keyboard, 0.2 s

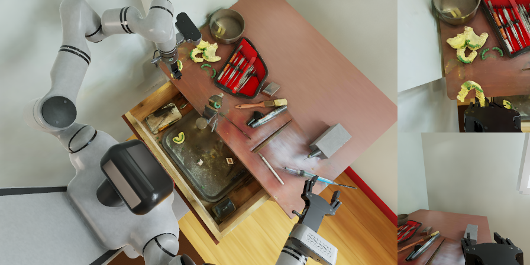R 352 663 -16, 59 26 76, 80 -3 -60, 64. L -93 785 395, -1 100 7, 56 6 -82, 18. Camera 842, 0 98 21, 100 0 0

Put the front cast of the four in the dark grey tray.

L> d1 f3 s27 i1 e1 x18
